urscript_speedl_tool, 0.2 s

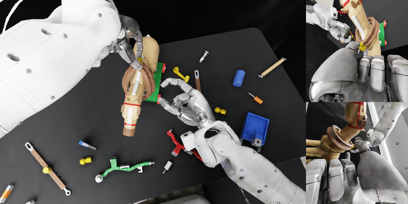R 26 511 207, -96 -19 20, -15 -22 -96, 38, tips -43 -77 196, -39 -123 196, -18 -80 94, 2 -81 88, 23 -81 82. L -39 456 276, 19 95 -27, -8 29 95, 27, tips -40 82 194, -40 119 195, -17 77 97, 3 78 91, 24 78 85. Camera 727, 0 94 34, 100 0 0

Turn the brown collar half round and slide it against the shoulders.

speedl(in_tool([0.000, 0.000, 0.000, 0.00, 0.00, 0.00]), a=5) # right
rq_move(145) # right
set_thumb([0.000, 0.000, 0.000]) # right
set_index([0.000, 0.000, 0.000]) # right
set_middle([0.000, 0.000, 0.000]) # right
set_ring([0.000, 0.000, 0.000]) # right
set_little([0.000, 0.000, 0.000]) # right
speedl(in_tool([-0.007, 0.017, 0.002, 0.00, 0.00, 0.00]), a=5) # left
rq_move(255) # left
set_thumb([0.000, 0.000, 0.000]) # left
set_index([0.000, 0.000, 0.000]) # left
set_middle([0.000, 0.000, 0.000]) # left
set_ring([0.000, 0.000, 0.000]) # left
set_little([0.000, 0.000, 0.000]) # left
